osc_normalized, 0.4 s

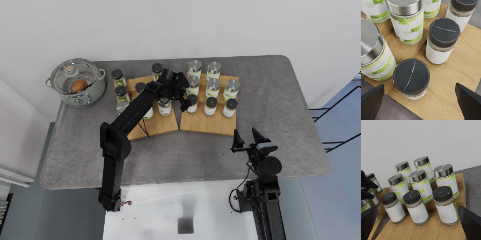R 232 -270 211, 98 19 -2, 17 -93 -34, 88. L 437 -50 168, 26 -63 -73, -93 -38 0, 77. Camera -97 15 976, 46 -3 -89, -6 -100 0

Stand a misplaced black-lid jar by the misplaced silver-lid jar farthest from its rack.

[0.000, 0.000, 0.000, 0.000, 0.000, 0.000, -1.00, 0.000, 0.001, -0.003, 0.000, 0.000, 0.000, -0.74]
